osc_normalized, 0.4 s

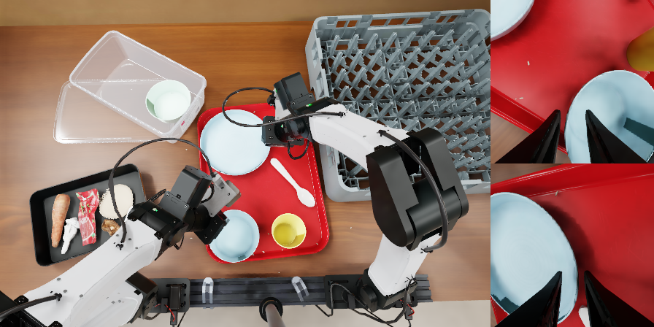R 375 -41 32, 18 35 -92, 5 -94 -35, 27. L 167 82 51, 12 -45 -89, -70 -67 24, 30. Camera 65 29 789, 30 -1 -95, -2 -100 0

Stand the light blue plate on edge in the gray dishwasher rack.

[-0.005, 0.008, 0.004, 0.017, 0.009, 0.010, 0.45, 0.007, 0.005, 0.004, 0.000, 0.005, 0.023, 0.37]
